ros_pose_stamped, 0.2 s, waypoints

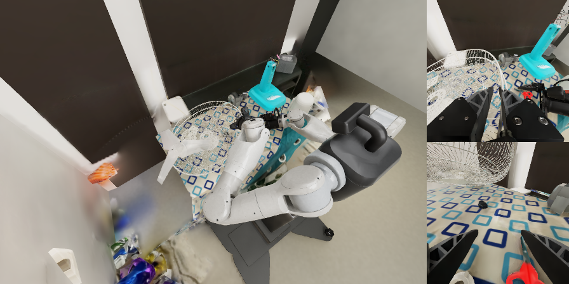R 444 -92 40, 65 62 -44, 69 -72 0, 78. L 434 44 221, 67 -43 -61, -44 -89 13, 11. Camera 15 542 996, 43 -33 -84, -61 -79 0
right_pose: {position: {x: 0.4442, y: -0.0916, z: 0.0397}, orientation: {x: -0.788, y: -0.318, z: -0.489, w: 0.197}}
right_gripper: {position: 0.0781}
left_pose: {position: {x: 0.4343, y: 0.0438, z: 0.2209}, orientation: {x: 0.880, y: -0.178, z: 0.410, w: 0.160}}
left_gripper: {position: 0.0107}

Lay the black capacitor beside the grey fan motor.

right_pose: {position: {x: 0.4504, y: -0.0768, z: 0.0394}, orientation: {x: -0.782, y: -0.327, z: -0.489, w: 0.206}}
right_gripper: {position: 0.0790}
left_pose: {position: {x: 0.4347, y: 0.0437, z: 0.2206}, orientation: {x: 0.880, y: -0.177, z: 0.410, w: 0.159}}
left_gripper: {position: 0.0000}
